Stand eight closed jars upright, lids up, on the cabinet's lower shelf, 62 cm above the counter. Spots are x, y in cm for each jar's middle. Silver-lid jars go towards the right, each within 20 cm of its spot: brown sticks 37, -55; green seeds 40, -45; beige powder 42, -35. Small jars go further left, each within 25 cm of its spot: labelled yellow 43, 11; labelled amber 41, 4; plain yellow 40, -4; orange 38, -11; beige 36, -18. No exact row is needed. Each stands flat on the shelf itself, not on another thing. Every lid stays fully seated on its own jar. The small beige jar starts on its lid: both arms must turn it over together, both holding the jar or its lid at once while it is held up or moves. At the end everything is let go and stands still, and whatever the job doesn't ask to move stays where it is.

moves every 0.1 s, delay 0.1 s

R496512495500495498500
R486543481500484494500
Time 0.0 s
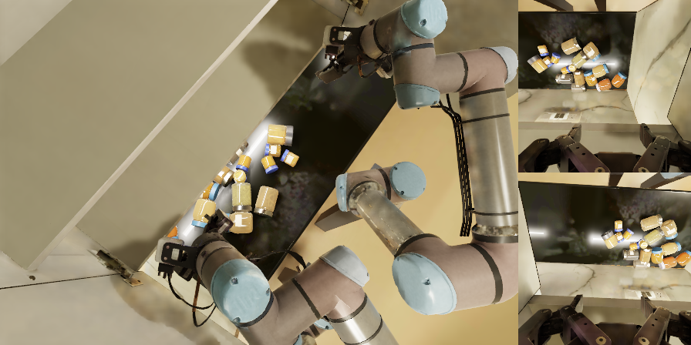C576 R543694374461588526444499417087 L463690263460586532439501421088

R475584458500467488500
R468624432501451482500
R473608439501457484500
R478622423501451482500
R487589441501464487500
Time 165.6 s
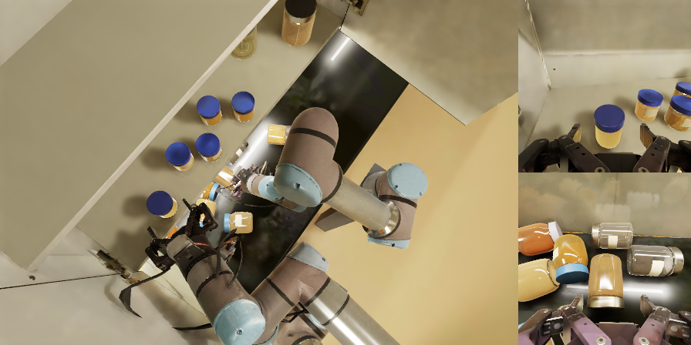C576 R479830325459587528556500583087 L449683274443550565575500566088

R497505499
R494510497
R492515496500501500500
R492515496
R491517499
R491518501
R490520504
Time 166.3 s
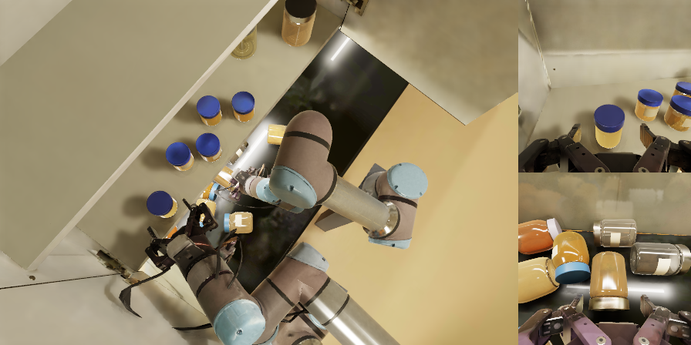C576 R477834324459587528556500583087 L449683274443550565575500566088

R490521506
R490521507
R491519507
R491519507
R490519507
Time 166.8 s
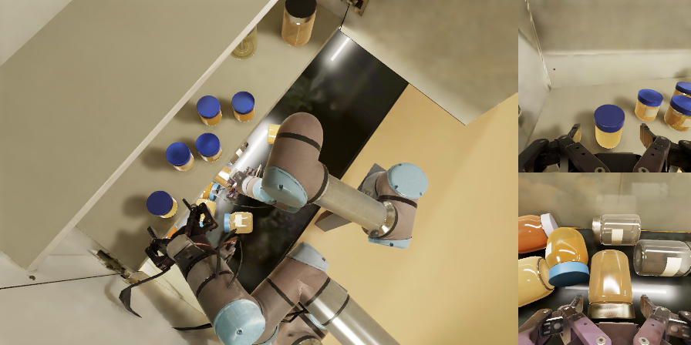C576 R474840326459587528557500582087 L449683274443550565575500566088

R490520507
R490521507
R490521507
R491519507
R492516506
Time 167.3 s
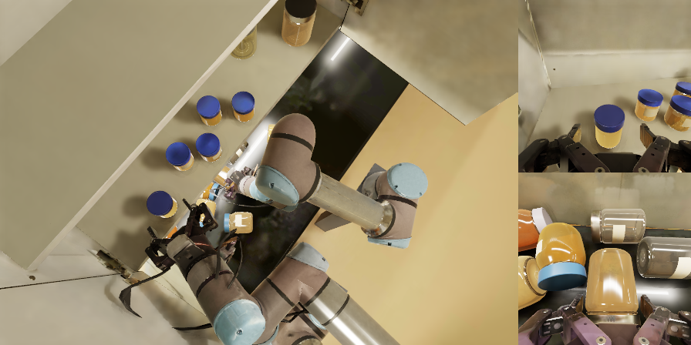C576 R471846328459587528557500582087 L449683274443550565575500566088

R493514505
R495509504
R497505502
R498501501
R500499500
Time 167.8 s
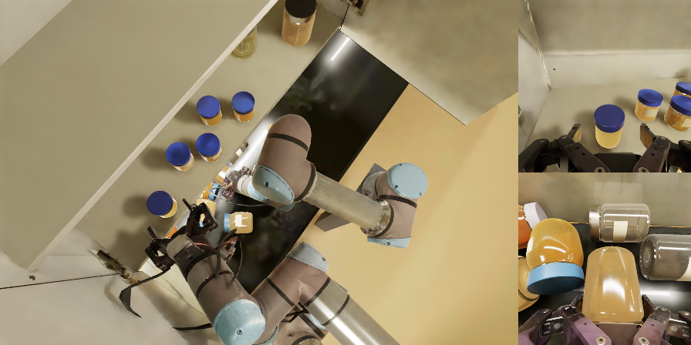C576 R470849329459587528557500582087 L449683274443550565575500566088

R500498500500500500460
R500497501500500500460
R500496501500500500460
R500495501
R500495502500500500460
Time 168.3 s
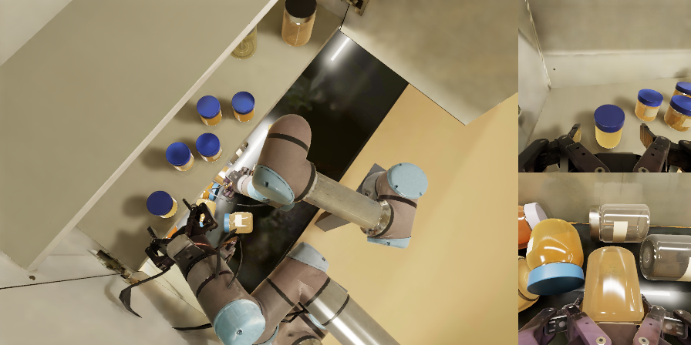C576 R470849329459587528557500582080 L449683274443550565575500566088

R499494502500500500460
R500489503500500500460
R500485504
R501480505
R501477506
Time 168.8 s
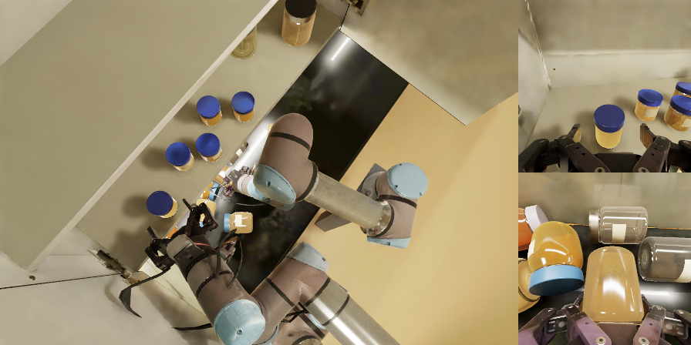C576 R470847330459587528557500582080 L449683274443550565575500566088

R501475506
R502474506
R502474506
R501480505
R501486504
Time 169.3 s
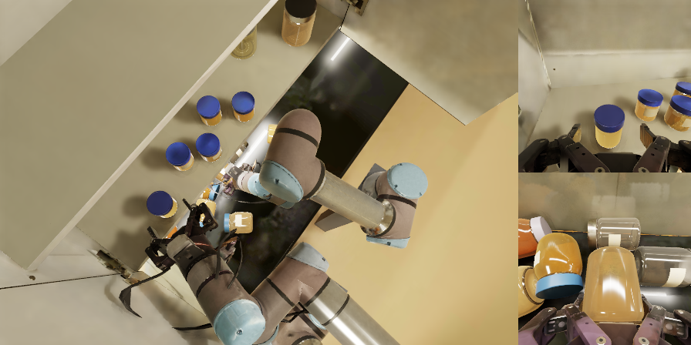C576 R471839331459587528557500582081 L449683274443550565575500566088

R500491502
R500495502
R499497501
R499497501
R499498501
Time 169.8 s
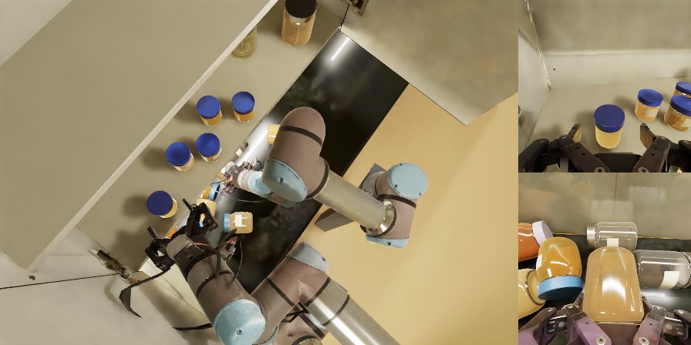C576 R471838332459587528557500582081 L449683274443550565575500566088

R499498501
R499498501
R499498501
R499498501
R499498501
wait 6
R500498500
R499490501502498499490
R497478503504494498490
R495462505507490496490
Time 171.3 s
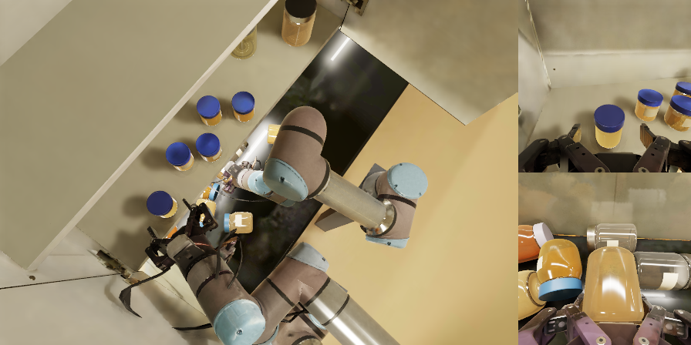C576 R470835332459587529555499583081 L449683274443550565575500566088

R494446507509485494490
R494430508512480492490
R497415509514476490490
R503403509517473488490
R510393508518470486490
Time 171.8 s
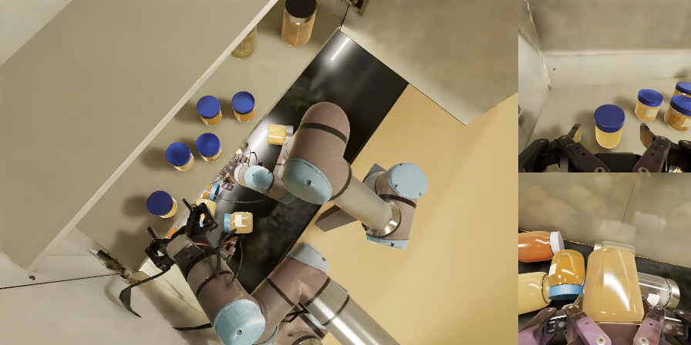C576 R469817334460586531539486591081 L449683274443550565575500566088

R519386506520468485490
R529382502521466484490
R539381499522464483490
R549382496522463482490
R559387492522463481490
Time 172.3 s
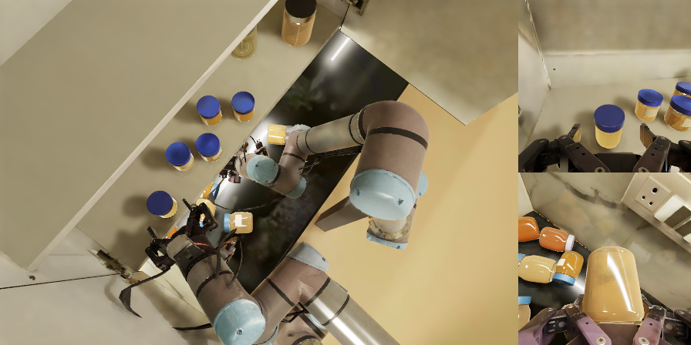C576 R476782336462586535502462593081 L449683274443550565575500566088

R567394489521463480490
R573403487521464480490
R577413485520465481490
R578424484519467481490
R577435483518469482490
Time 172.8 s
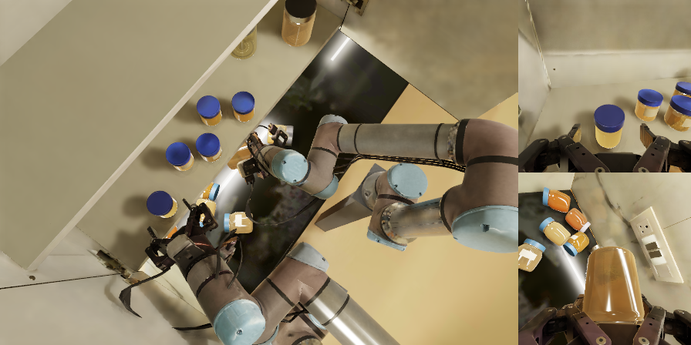C576 R496752332465584540460448575081 L449683274443550565575500566088

R573447484516472483490
R567457485514475485490
R558467486512478487490
R547476488509482490490
R535484492507487493490
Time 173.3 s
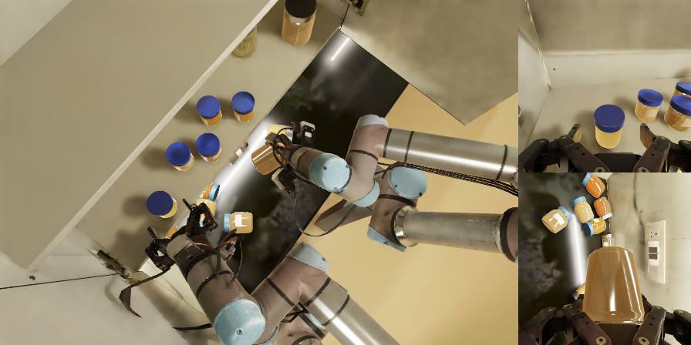C576 R516738328466583544434446553081 L449683274443550565575500566088

R522490495504492495490
R513495497503496497490
R507498499
R503499500
hold
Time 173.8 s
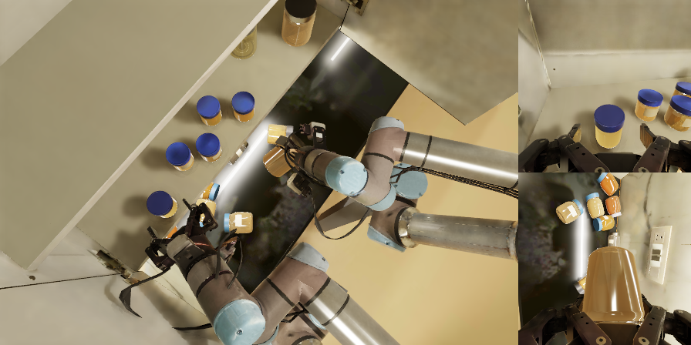C576 R521735327467583545429447546081 L449683274443550565575500566088

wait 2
R500496501501499499490
R499484506505496498490
R498465512510491496490
R497443519517486493490
R499422525523482490490
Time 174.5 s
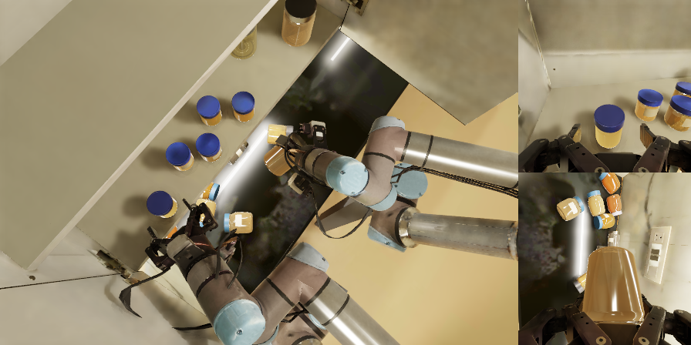C576 R521731328467581548426446540081 L449683274443550565575500566088

R502404529528480487490
R506392530531479484490
R511385529532479482490
R516385526531480482490
R519393522529483482490
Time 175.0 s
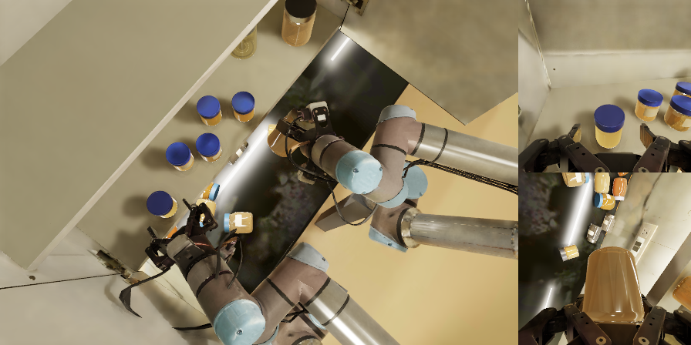C576 R523698338466568565412453504081 L449683274443550565575500566088

R519407518524486484490
R516429513518490488490
R512453508512494492490
R507472504507497495490
R504485502504498498490
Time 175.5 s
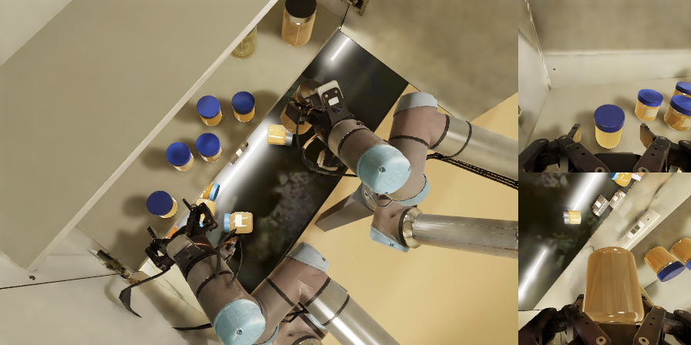C576 R527678341467560573407465487081 L449683274443550565575500566088

R502492501
R501496501
R500497500
hold
hold
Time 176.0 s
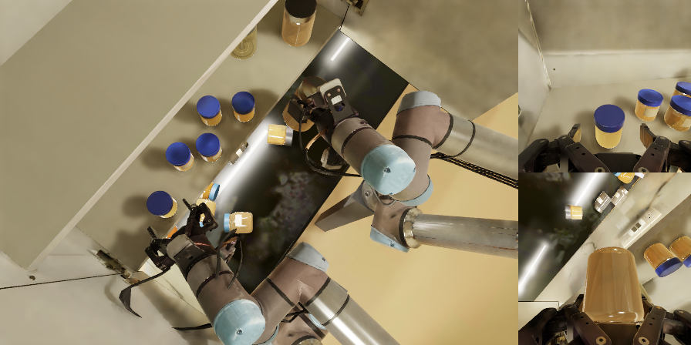C576 R528677342467559573407465486081 L449683274443550565575500566088

hold
R495498507502500498490
R482495524505500493490
R465492547510499486490
R450492572515499479490
R442495590517499475490
R444500594517499473490
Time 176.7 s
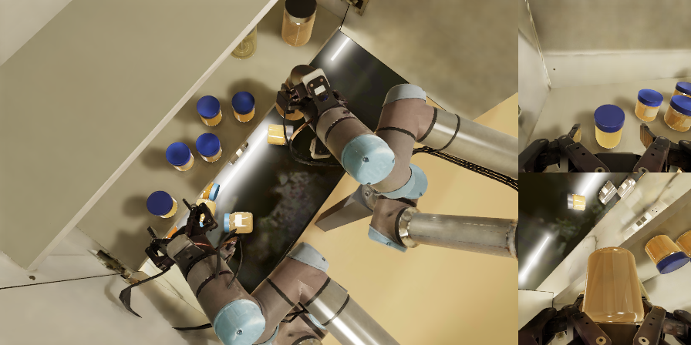C576 R519675353473556578404478482081 L449683274443550565575500566088

R455503582514500477490
R470504558510500484490
R482504536506500490490
R491502520503500495490
R496501510
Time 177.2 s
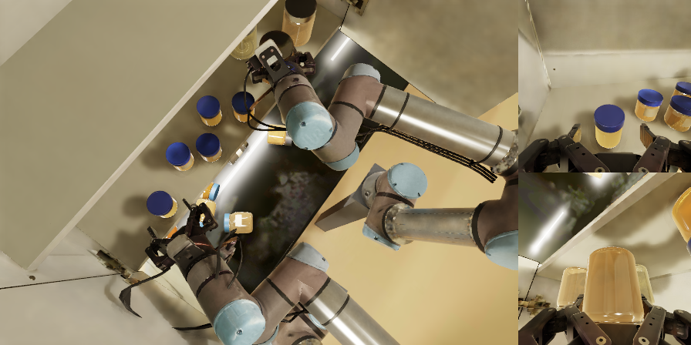C576 R508676372482550585402499480081 L449683274443550565575500566088

R498500505
R499500503
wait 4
R500506501
R500512500
R500514500
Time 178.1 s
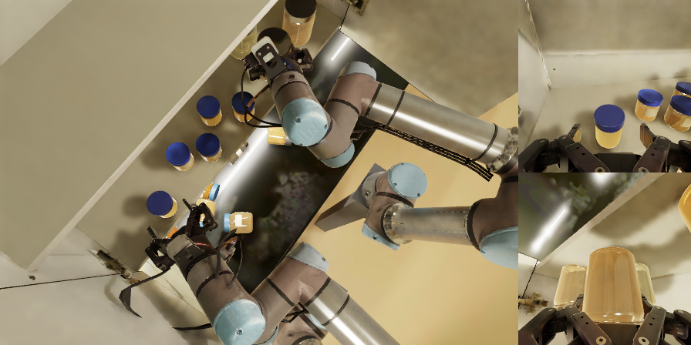C576 R507676374483550585402500480081 L449683274443550565575500566088

R501514500
R501512500
R501509500
R500507500
R500506499500500499514
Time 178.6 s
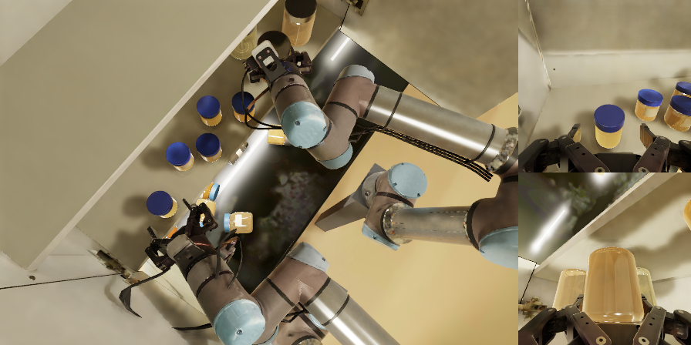C576 R507679374483550585402500481081 L449683274443550565575500566088

R500504499500500499507
R500503499500500500507
R500502499500500500507
R501498495500500500507
R502495490
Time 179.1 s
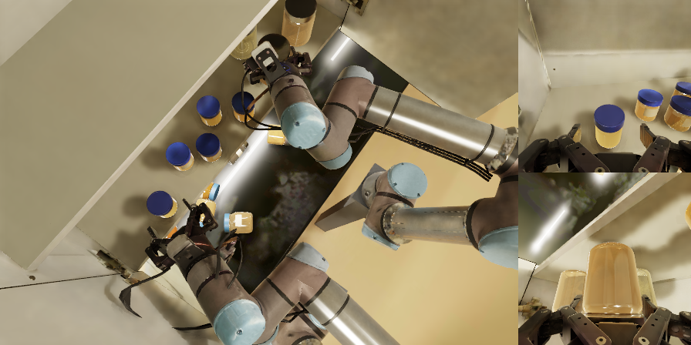C576 R507680374483550585402500481087 L449683274443550565575500566088

R503491486
R503487483
R503485482
R504484481
R504484481
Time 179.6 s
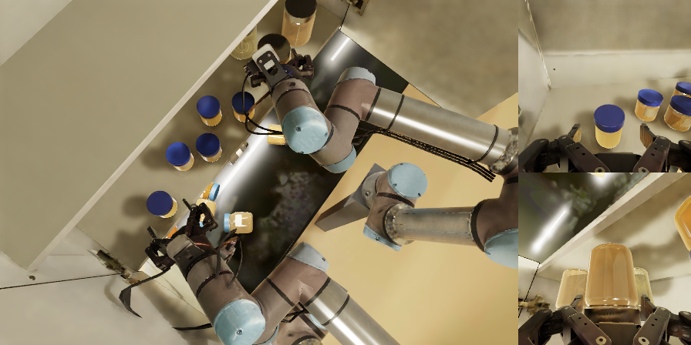C576 R508677370483550585402500481087 L449683274443550565575500566088

R504484480
R503487484
R503487484
R503487484
R504486482
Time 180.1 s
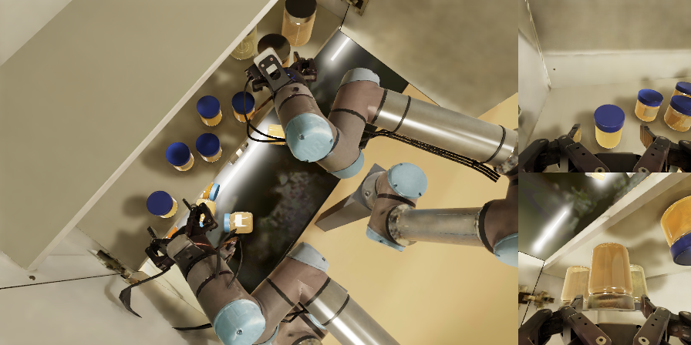C576 R509672364483550585402500481087 L449683274443550565575500566088

R504485481
R504484481
R504484481
R504484481
R504484481
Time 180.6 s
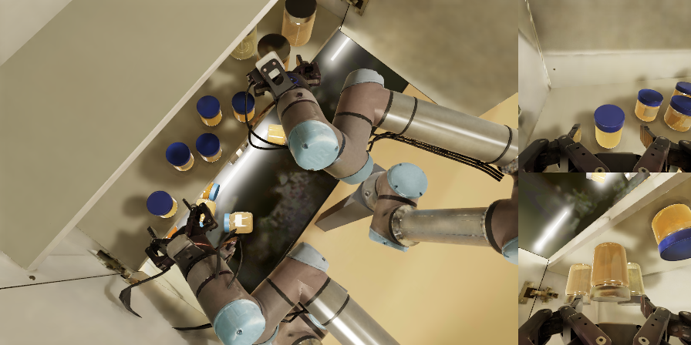C576 R510667359483550585402500481087 L449683274443550565575500566088

R503487484
R502491488
R502494492
R501497495
R501499497
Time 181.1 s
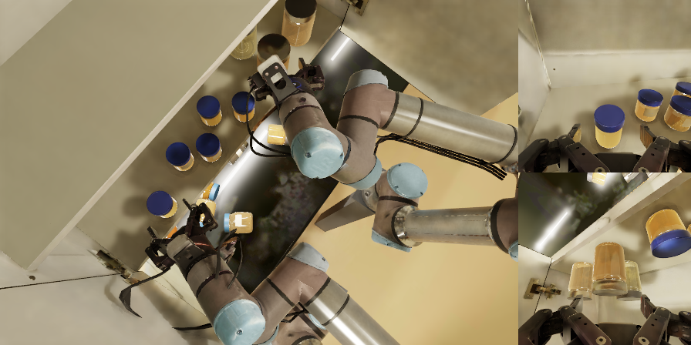C576 R511664356483550585402500481087 L449683274443550565575500566088

hold
hold
hold
hold
hold
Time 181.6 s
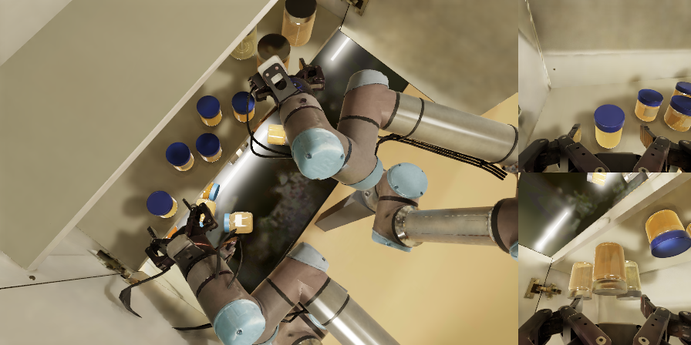C576 R511664355483550585402500481087 L449683274443550565575500566088

hold
hold
hold
hold
hold
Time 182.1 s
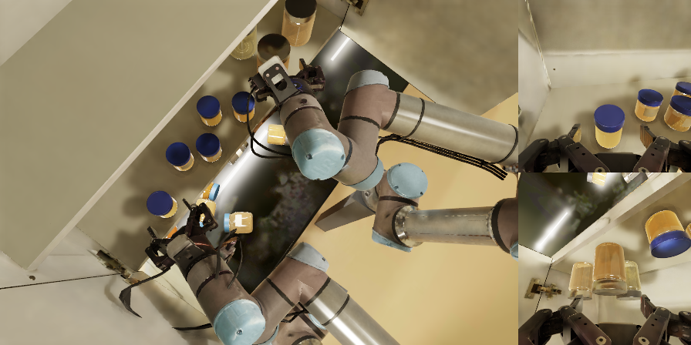C576 R511664355483550585402500481087 L449683274443550565575500566088

hold
hold
hold
hold
hold
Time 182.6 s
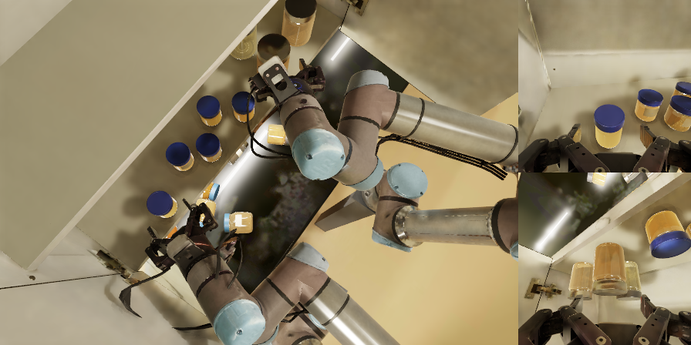C576 R511664355483550585402500481087 L449683274443550565575500566088

done
